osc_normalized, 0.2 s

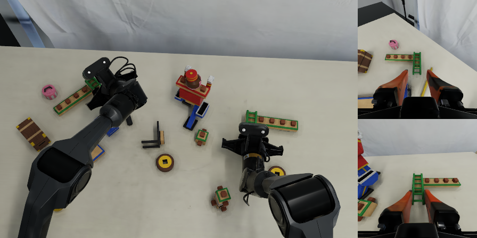R 426 -232 58, 84 -10 -53, -11 -99 2, 31. L 533 202 102, 50 49 -71, 70 -71 1, 46. Camera -17 -42 989, 46 2 -89, 4 -100 0

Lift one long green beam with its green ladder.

[0.026, 0.024, 0.065, -0.064, -0.030, 0.013, 1.00, -0.028, -0.038, 0.000, -0.119, 0.013, 0.021, 0.08]
